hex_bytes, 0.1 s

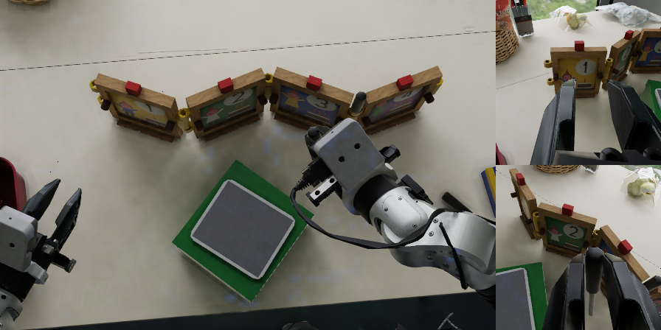R 79 719 242, -50 45 74, 77 -17 62, 13. L -213 746 183, 39 20 90, 92 -1 -40, 25. Camera 946, 0 96 28, 100 0 0

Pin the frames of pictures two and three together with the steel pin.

8C382590C7B8874885FFF800800800800800800B2D
